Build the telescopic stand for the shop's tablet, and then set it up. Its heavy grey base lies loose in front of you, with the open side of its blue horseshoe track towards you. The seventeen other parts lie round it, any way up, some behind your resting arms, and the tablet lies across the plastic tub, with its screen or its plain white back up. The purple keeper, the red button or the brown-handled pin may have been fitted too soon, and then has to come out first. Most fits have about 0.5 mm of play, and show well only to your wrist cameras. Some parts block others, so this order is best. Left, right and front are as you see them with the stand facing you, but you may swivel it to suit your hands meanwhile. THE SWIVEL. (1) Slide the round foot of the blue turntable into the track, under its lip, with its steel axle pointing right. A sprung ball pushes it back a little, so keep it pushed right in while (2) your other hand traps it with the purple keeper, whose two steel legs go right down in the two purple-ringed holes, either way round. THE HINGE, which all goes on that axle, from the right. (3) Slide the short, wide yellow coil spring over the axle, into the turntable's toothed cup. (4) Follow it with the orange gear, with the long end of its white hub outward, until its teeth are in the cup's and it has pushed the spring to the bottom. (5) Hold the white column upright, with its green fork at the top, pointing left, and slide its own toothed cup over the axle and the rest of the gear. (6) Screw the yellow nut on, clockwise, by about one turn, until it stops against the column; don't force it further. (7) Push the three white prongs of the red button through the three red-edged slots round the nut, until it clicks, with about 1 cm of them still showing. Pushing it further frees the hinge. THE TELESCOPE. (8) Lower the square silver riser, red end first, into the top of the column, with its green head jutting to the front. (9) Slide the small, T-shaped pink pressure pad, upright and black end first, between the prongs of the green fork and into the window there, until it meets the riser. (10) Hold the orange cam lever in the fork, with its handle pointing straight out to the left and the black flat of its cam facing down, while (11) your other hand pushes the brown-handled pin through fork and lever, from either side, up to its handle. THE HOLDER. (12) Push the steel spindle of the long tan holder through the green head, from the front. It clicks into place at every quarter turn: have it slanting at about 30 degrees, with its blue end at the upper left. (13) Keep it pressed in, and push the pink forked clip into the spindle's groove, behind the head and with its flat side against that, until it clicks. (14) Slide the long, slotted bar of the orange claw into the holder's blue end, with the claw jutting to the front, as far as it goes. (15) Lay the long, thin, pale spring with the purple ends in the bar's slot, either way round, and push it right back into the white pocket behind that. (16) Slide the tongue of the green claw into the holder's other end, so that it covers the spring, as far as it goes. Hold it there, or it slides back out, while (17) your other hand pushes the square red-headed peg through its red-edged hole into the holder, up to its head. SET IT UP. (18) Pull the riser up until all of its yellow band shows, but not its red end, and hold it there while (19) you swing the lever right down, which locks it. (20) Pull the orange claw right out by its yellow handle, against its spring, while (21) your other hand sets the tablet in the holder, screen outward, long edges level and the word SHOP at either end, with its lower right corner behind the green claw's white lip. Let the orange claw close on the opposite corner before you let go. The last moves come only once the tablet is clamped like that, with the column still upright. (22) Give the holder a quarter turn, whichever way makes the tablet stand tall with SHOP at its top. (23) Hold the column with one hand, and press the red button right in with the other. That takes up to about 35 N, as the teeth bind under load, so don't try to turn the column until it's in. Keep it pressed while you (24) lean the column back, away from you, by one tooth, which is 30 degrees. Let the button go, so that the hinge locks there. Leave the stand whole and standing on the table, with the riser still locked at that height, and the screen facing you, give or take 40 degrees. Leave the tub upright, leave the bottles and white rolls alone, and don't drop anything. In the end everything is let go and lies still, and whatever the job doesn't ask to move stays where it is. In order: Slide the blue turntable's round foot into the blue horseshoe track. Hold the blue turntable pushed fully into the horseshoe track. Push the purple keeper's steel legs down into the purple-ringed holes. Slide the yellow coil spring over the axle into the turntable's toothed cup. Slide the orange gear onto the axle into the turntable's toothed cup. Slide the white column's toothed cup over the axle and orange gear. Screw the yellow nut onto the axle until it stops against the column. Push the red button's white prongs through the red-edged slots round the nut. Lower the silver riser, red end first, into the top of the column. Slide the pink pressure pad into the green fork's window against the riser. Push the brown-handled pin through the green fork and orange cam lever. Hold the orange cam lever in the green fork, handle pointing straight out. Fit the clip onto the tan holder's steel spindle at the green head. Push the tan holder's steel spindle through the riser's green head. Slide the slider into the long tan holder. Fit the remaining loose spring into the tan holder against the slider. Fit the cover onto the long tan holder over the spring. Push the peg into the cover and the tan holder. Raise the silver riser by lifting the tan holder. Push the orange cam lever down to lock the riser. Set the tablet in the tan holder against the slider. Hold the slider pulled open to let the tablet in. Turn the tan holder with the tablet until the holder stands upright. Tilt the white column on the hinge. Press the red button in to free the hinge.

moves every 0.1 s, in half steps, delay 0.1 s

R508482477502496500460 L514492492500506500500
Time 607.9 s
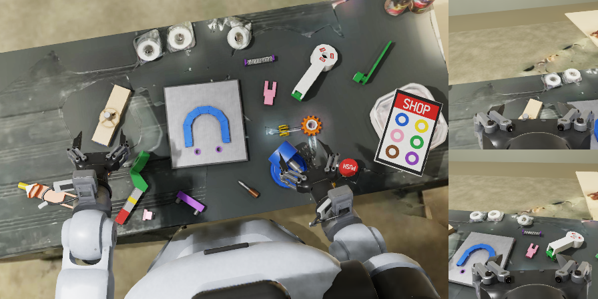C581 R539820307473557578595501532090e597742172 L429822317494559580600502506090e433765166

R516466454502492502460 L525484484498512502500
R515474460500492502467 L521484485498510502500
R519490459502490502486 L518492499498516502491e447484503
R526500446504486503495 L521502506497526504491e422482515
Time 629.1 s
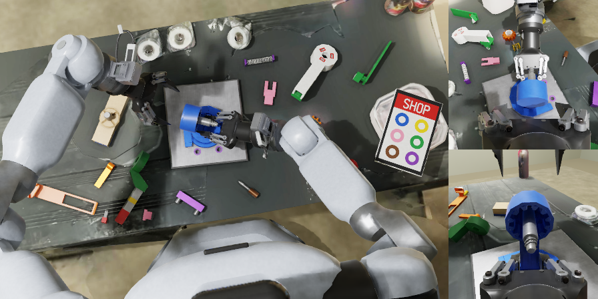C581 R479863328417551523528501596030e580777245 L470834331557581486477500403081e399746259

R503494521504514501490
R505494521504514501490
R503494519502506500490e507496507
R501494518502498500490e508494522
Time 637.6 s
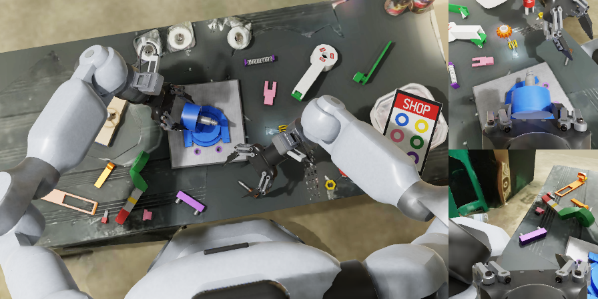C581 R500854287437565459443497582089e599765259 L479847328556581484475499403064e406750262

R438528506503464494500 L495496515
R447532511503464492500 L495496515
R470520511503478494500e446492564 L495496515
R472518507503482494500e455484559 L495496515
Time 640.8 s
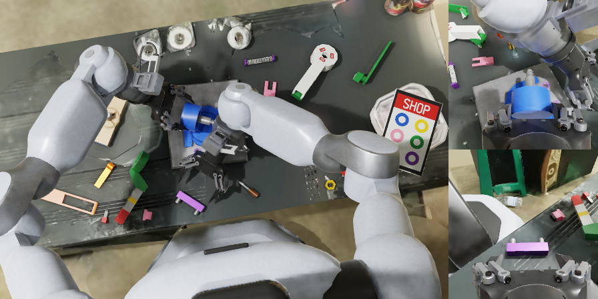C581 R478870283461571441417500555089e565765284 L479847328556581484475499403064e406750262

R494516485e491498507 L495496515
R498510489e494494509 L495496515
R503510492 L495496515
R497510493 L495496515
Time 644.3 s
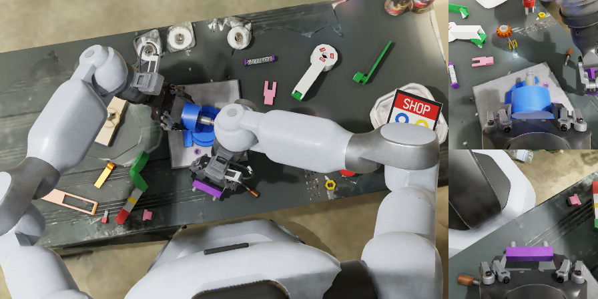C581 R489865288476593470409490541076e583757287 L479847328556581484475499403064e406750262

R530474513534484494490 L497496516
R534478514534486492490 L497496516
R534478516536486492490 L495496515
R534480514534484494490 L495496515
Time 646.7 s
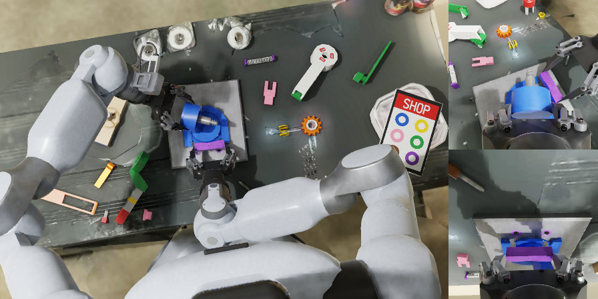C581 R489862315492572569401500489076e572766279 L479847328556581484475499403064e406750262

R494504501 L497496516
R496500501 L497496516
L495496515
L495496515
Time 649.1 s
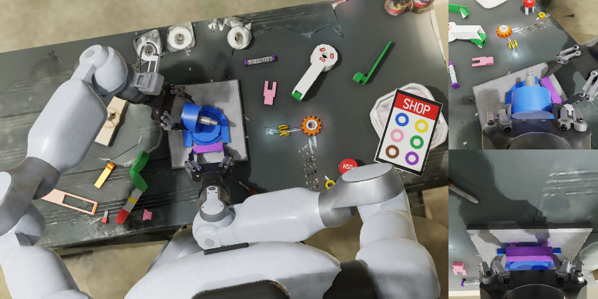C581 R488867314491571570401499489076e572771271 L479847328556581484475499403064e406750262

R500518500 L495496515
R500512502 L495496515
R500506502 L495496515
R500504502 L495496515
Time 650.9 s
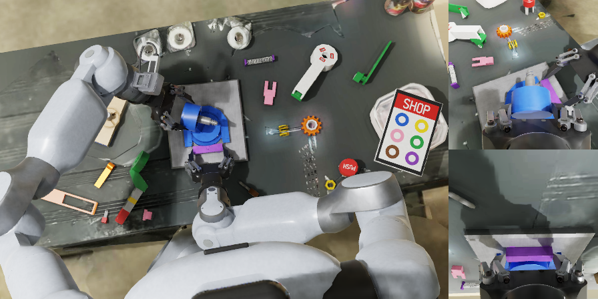C581 R488870315492571570401499489083e572772268 L479847328556582485475499403064e406750262

R500446498 L499498506
R516442501493502507500e551486501 L499498506
R533452499486504510500e570482494 L499498506
R538472494477510514460 L499498506
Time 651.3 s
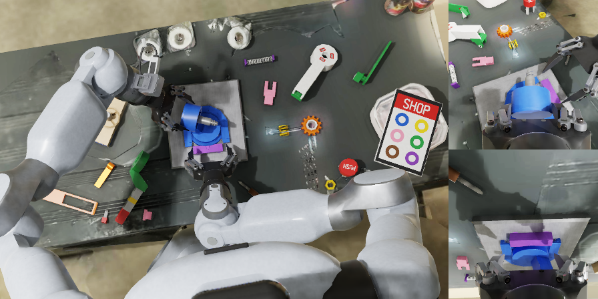C581 R491861314491573568401497490084e578770269 L479847328556582485475499403064e405750261

R518482491472510520460 L499498506
R513486496470512521469 L499498506
R516488499470512521488 L499498506
R516488501470512521500 L499500506
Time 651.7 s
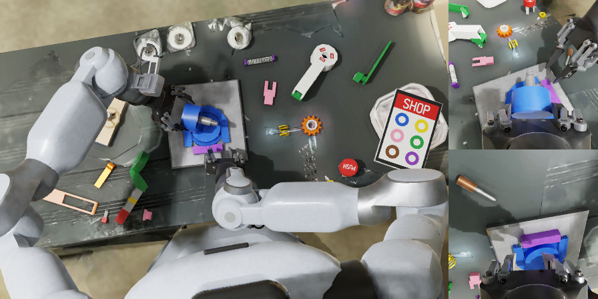C581 R496859312484586549402481502044e591765269 L479847328556582485475499403064e405750261

R520490499470512519500 L499500506
R518488501470512519500 L499498506
R518490501470512519500 L499498506
R520490501470512519500 L499500506
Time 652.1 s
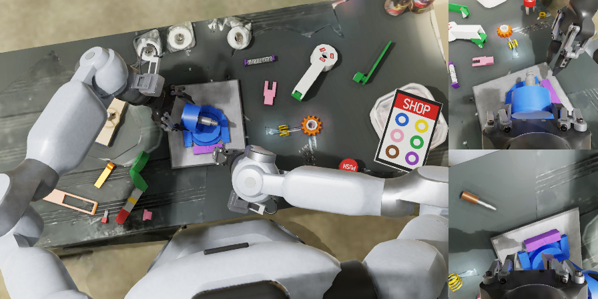C581 R499857310475592530406469516043e600760268 L479847328556582485475499403064e405750261

R522492500470514519500 L499500506
R522492500474518522500 L499498506
R524496500478522523500 L499498506
R527500496480522523500 L499500506
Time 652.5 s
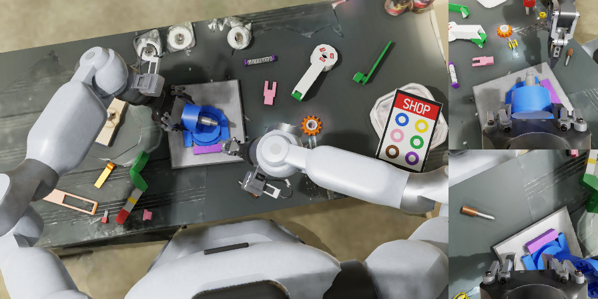C581 R502855309464592516414461531043e607756266 L479847328556582485475499403064e405750261

R525498496480522523500 L499500506
R527500495480522523500 L499498506
R527498496480522523500 L499498506
R529502495478524523500 L499500506
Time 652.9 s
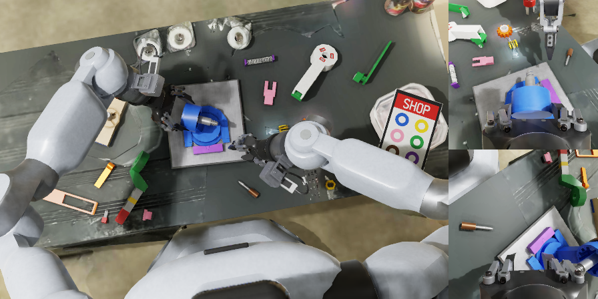C581 R506854308449586509428452550043e614752260 L479847328556582485475499403064e405750261

R527500498478524521500e520492467 L499500506
R527502496478524521500 L499498506
R527502498480524523500 L499498506
R531506497480524523500 L499500506
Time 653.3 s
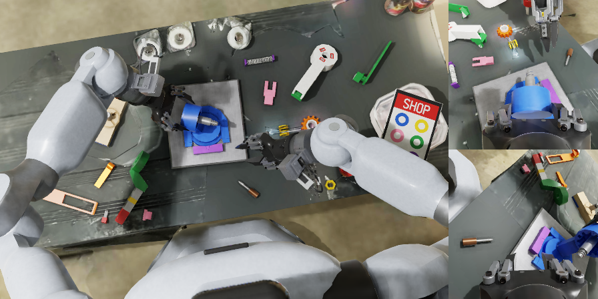C581 R510852307435575505449451570043e618750254 L479847328556582485475499403064e405750261

R531506497480524521500 L499500506
R531506497482528519500 L499498506e497492508
R529506499487532518500 L499498506e497492508
R529508495487532516500 L499500506
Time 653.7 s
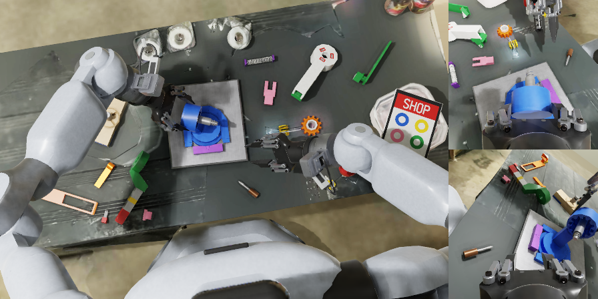C581 R513852307426566510469453583043e621749249 L479847328556582485475499403064e405750261

R528508493487532516500 L499500506
R527508496487532516500 L499498506
R527510495487532516500 L499498506
R527510496487534516500 L499500506
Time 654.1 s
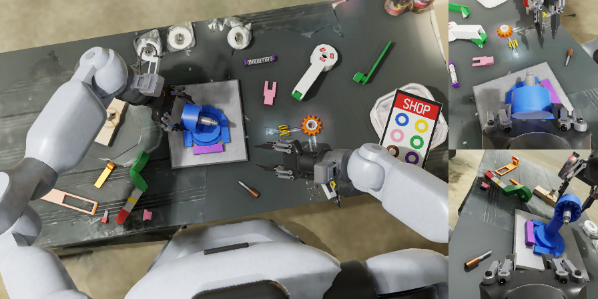C581 R518852306421557522495459591043e623748242 L479847328556582485475499403064e405749261

R527512496487534516500 L499500506
R523512496487534518500 L499498506
R523512498489534518500 L499498506
R523516498487532516500 L499498506
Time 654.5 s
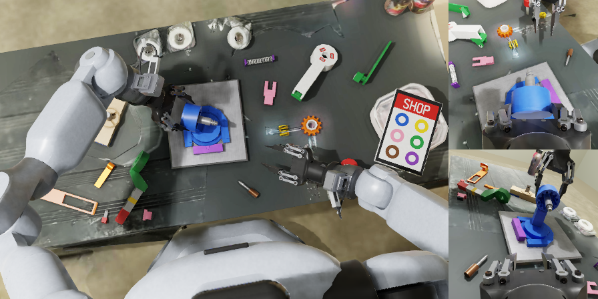C581 R522853307421549537523468592043e623749235 L479847328556582485475499403064e405749262

R523516498487532516500 L499498506
R522514502489534514500e483516455 L499500506
R520518499490536510500e482518450 L499500504
R520518501492538509500 L499500504
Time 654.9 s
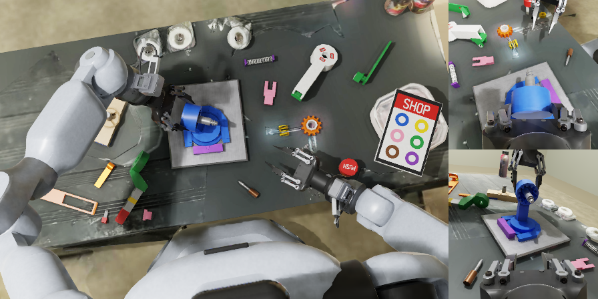C581 R526855307427544552547479585043e621752227 L479847328556582485475499403064e405749262

R518518499493538507500 L499500504
R516518499491538507500 L499500504
R514516500491538507500 L499498504
R514514502493538507500 L499498504
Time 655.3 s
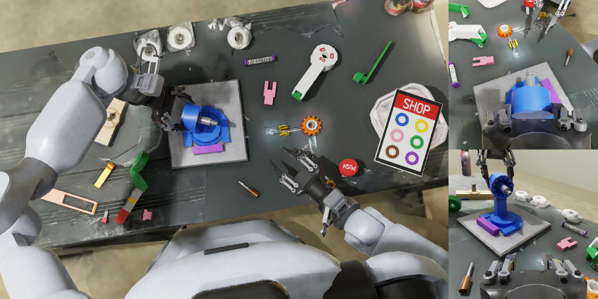C581 R531858309443544570573487567043e615756218 L479847328556582485475499403064e405749262

R514516502493538507500 L499500504
R514518502493540507500 L499500504
R513516504493540507500 L499500504
R514516502491538507500 L499500504
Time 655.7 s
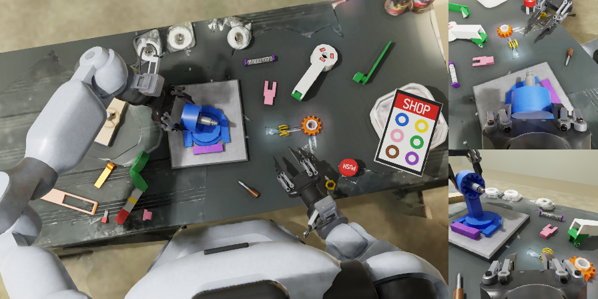C581 R534861310463545581589493545043e608760210 L479847328556582485475499403064e405749262

R515516505493538507500 L499500504
R513516504493536507500 L499498504
R512518502493536507500 L499498504
R510518510495524503500e456520482 L499500504
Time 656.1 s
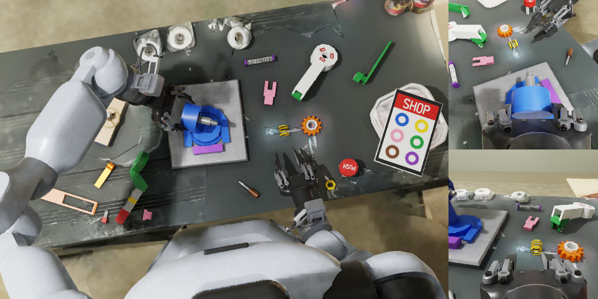C581 R537864312480548586597499523043e601764205 L479847328556582485475499403064e405749262

R502518513496510501500 L499500504
R508516514498506500500 L499500504
R506512513 L499500504
R502512511498504500500 L499498504
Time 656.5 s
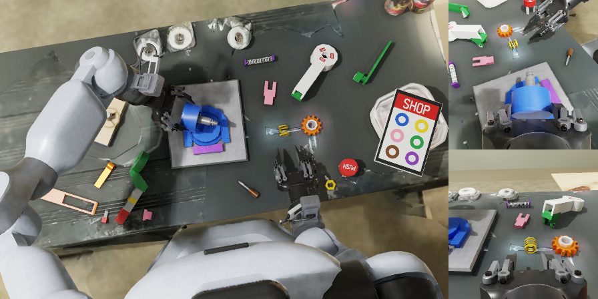C581 R538867314487549586599501514043e595767204 L479847328556582485475499403064e405749262

R504512511 L499500504
R500510512500504500500 L499500504
R503510507 L499500504
R500506502 L499500504
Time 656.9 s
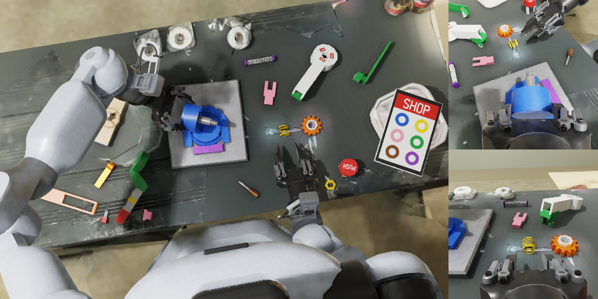C581 R538868316489549586599501512043e593768205 L479847328556582485475499403064e405749262

R502504500 L499498504
L499500504
L499500504
L499498504
L499500504
L499500504
L499498504
L499500504
L499500504
L499500504
L499500504
L499498504
R497506518 L499498504
R494510534 L499500504
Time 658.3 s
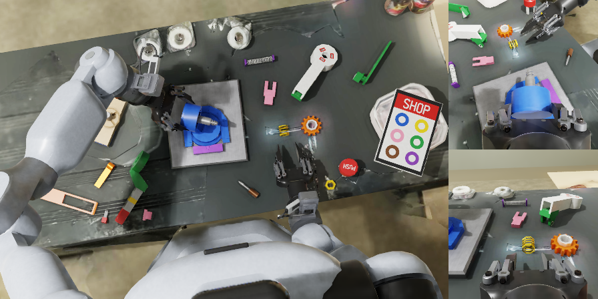C581 R538869317489550586599501512043e592769206 L479847328556582485475499403064e405749262

R494508537 L499500504
R497510528 L499500504
R499512520 L499500504
R499510518 L499500504
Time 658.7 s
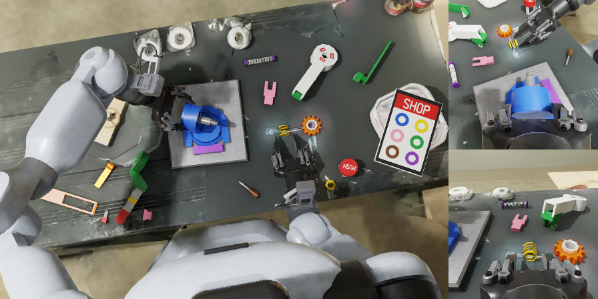C581 R537871323489549586599501512043e590771210 L479847328556582485475499403064e405749262

R500506512 L499498504
R500506510 L499498504
R500508510 L499500504
R500508514 L499500504
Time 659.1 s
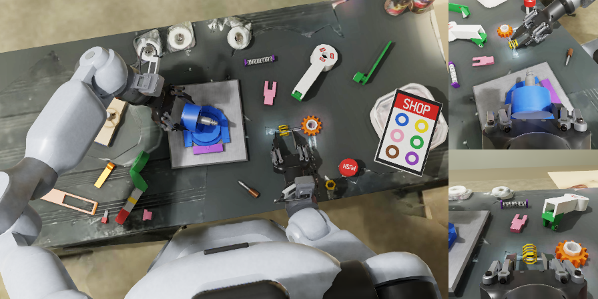C581 R537873326489549586599501512043e589773212 L479847328556582485475499403064e405749262

R500508514 L499500504
R501504508 L499500504
R502502502498500500460 L499498504
R500500500498500500460 L499498504
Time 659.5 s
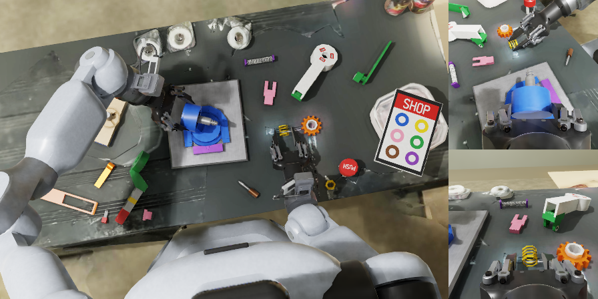C581 R537874328490550586599501512037e588773213 L479847328556582485475499403064e405749262

R500498502500500500469 L499500504
R502498500500500500476 L499500504
R502500500500500500477 L499500504
R502500500500500500476 L499500504
L499498504
L499500504
L499500504
L499498504
L499500504
L499500504
L499500504
L499500504
L499500504
L499498504
L499500504
L499500504
L499500504
R494474499500494500490 L499500504
R488448498500488502490 L499500504
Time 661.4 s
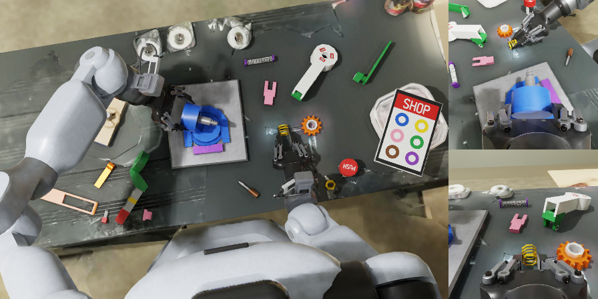C581 R537873328489550586599501512024e589773213 L479847328556582485475499403064e405749262

R478448498497478506490 L499498504
R468460499497470508490 L499498504
R468468497497466506490 L499500504
R463472494495464505490 L499500504
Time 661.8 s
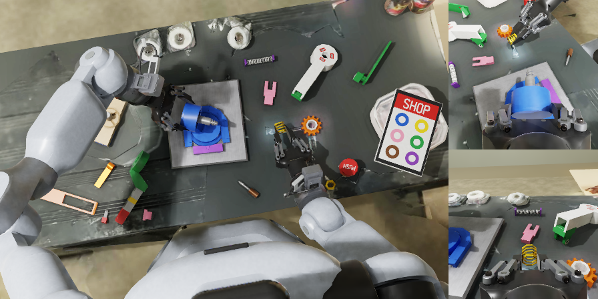C581 R532864327470552580595505532024e600767215 L479847328556582485475499403064e405749262

R462472496495462507490 L499500504
R462472498495462507490 L499498504
R464476496495464505490 L499498504
R460474495495464505490 L499500504
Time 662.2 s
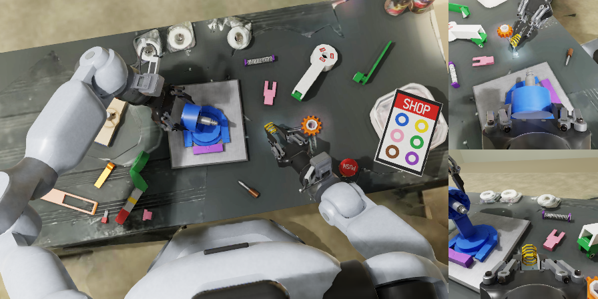C581 R525860326450553568584511553024e608763221 L479847328556582485475499403064e405749262

R460476495495464507490 L499500504
R462476498495464507490 L499500504
R466480496495464505490 L499500504
R468480497495464505490 L499500504
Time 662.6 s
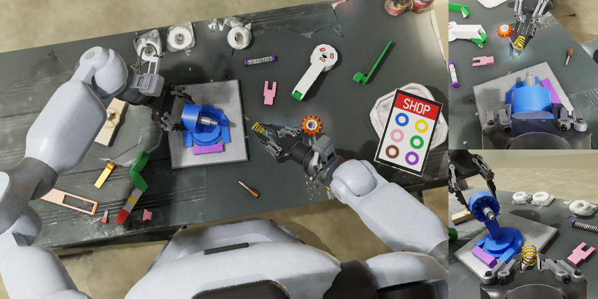C581 R517854324431552550566517573024e613760231 L479847328556582485475499403064e405749262

R466482496495464505490 L499498504
R466482498495466505490e489506551 L499498504
R468484499495466505490 L499500504
R465484500495466505490 L499500504
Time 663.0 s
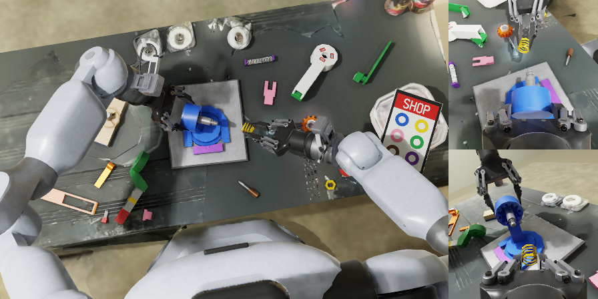C581 R509849322417550525541524588024e612760242 L479847328556582485475499403064e405749262

R463486502497472504490 L499500504
R465486502497482504490 L499500504
R470492497498488502490 L499500504
R476498500500494500490 L499498504
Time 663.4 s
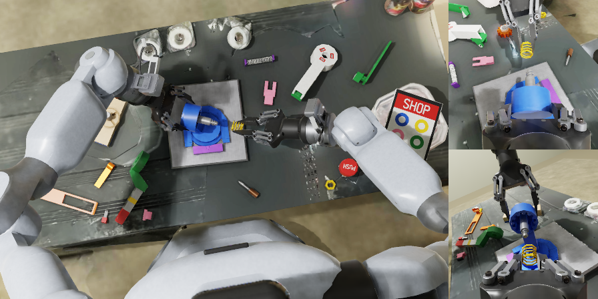C581 R503846323413548512527526592024e608761250 L479847328556582485475499403064e405749262

R477500502 L499500504
R480502501498498500490 L499500504
R482502501 L499500504
R481500503 L499500504
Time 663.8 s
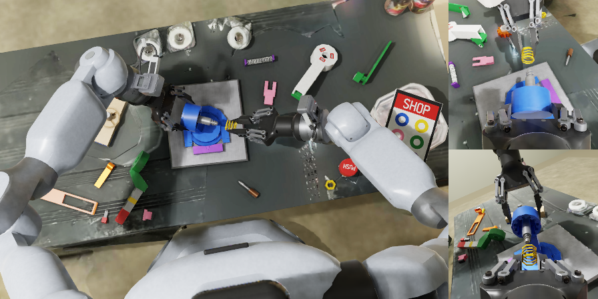C581 R500846323413548511526527593024e606762252 L479847328556582485475499403064e405749262

R482502501500498500490 L499500504
R482502501 L499500504
R488502500 L499498504
R492502497 L499498504
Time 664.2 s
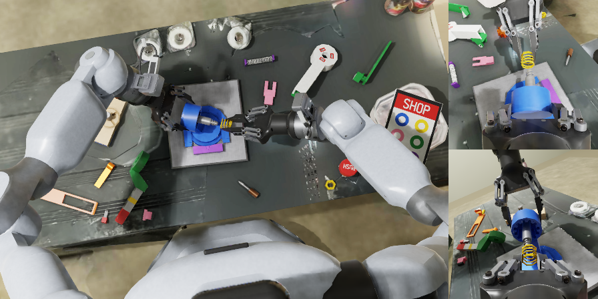C581 R497846324413548510526527593024e605763253 L479847328556582485475499403064e405749262

R496502497 L499500504
R496502497 L499500504
R496502497 L499500504
R496502497 L499500504
L499498504
L499498504
L499500504
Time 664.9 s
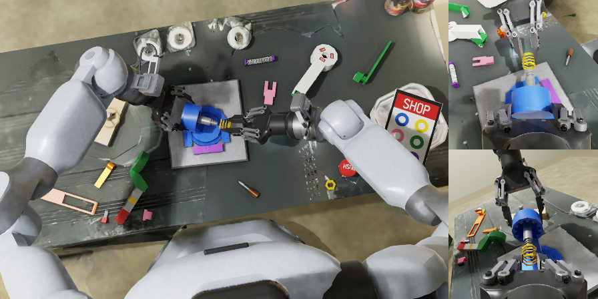C581 R497846324413548510525527593024e604763254 L479847328556582485475499403064e405749262

L499500504
L499500504
L499500504
L499498504
L499500504
R487500504502498502490 L499500504
R477500506 L499500504
R477500504 L499500504
R485502504 L499500504
R489502504 L499500504
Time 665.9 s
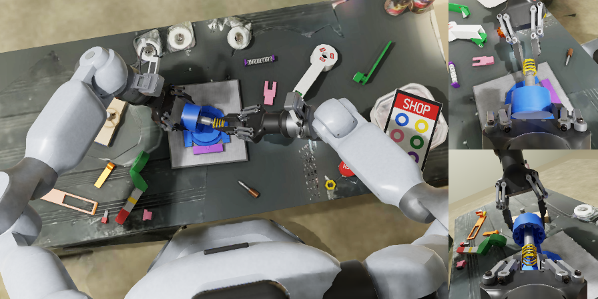C581 R493846324412547509524526593024e602764255 L479847328556582485475499403064e405749262

R493502503 L499498504
R489502504 L499498504
R485502506 L499500504
R475500506 L499500504
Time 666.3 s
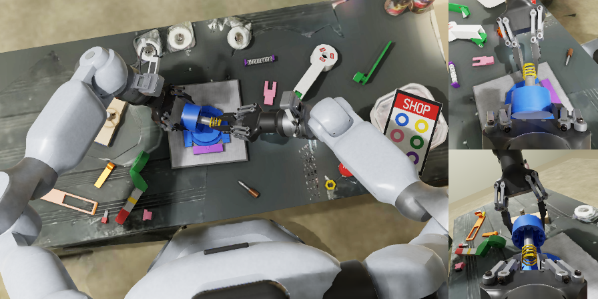C581 R490846325413548509524526593024e601765255 L479847328556582485475499403064e405749262

R472500507 L499500504
R474500508 L499500504
R487500504 L499500504
R489500504 L499500504
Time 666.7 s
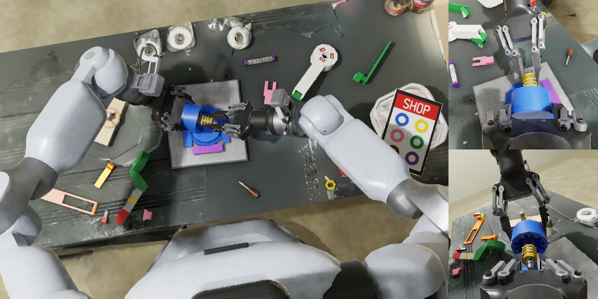C581 R485846326413548509524526593024e598767257 L479847328556582485475499403064e405749262

R487500504 L499500504
R485500504 L499498504
R487500504 L499498504
R487500504 L499500504
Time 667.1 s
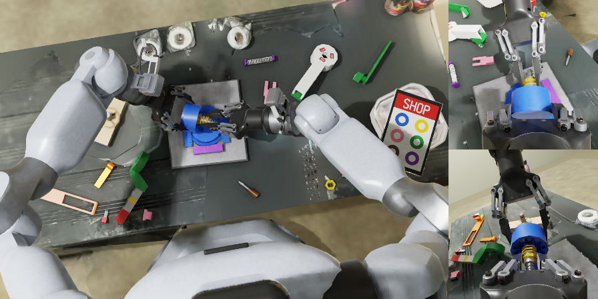C581 R483846327413548509524526593024e596767258 L479847328556582485475499403064e405749262

R489500504 L499500504
R493500503 L499500504
L499500504
L499500504
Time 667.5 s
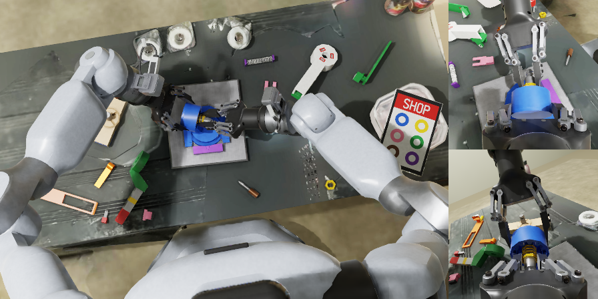C581 R481846327413548509524526593024e595768258 L479847328556582485475499403064e405749262

L499500504
L499500504
L499500504
L499500504
L499500504
L499498504
L499498504
L499500504
L499500504
L499500504
R500500500500498500514 L499500504
R500500500500498500507 L499500504
R525486496502500500505 L499500504
R548474492 L499498504
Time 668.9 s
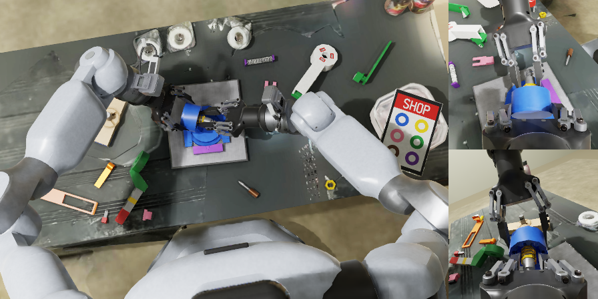C581 R482845327412547509524526594031e597767258 L479847328556582485475499403064e405749262

R568470493500498498514 L499500504
R566466493501496496514 L499500504
R543476495502498498510 L499500504
R545486487508490489500 L499500504
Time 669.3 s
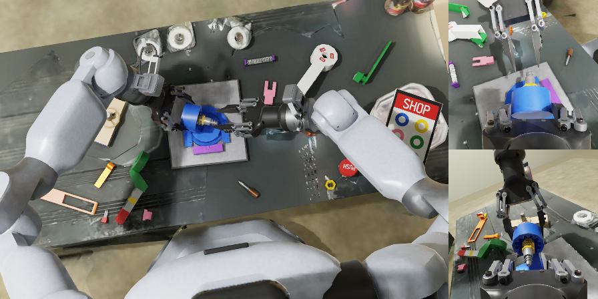C581 R493840327413549508523525594043e605762256 L479847328556582485475499403064e405749262

R556492479512480480500 L499500504
R572494484517474474500 L499500504
R568494483517474474500 L499500504
R568498479515476474500 L499500504
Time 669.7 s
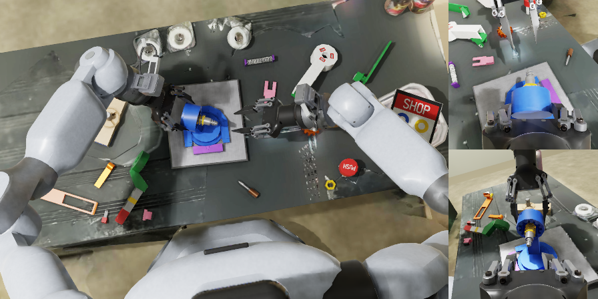C581 R507839323421562501511512599044e613754258 L479847328556582485475499403064e405749262

R570498482513476472500 L499498504
R543498487507484483500 L499500504
R542498491507486483500 L499500504
R561506486510482475500 L499500504
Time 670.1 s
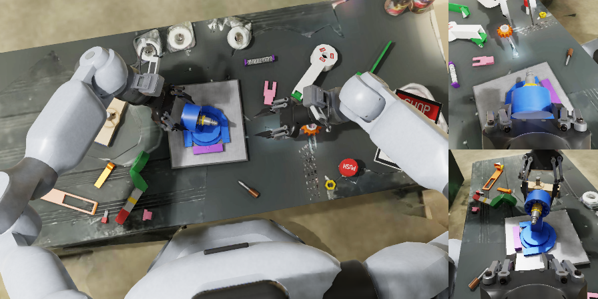C581 R518840320432573496499505600044e619747260 L479847328556582485475499403064e405749262

R548502494507486483500 L499500504
R546502494507486483500 L499498504
R563510490508482475500 L499500504
R550504494507488481500 L499500504
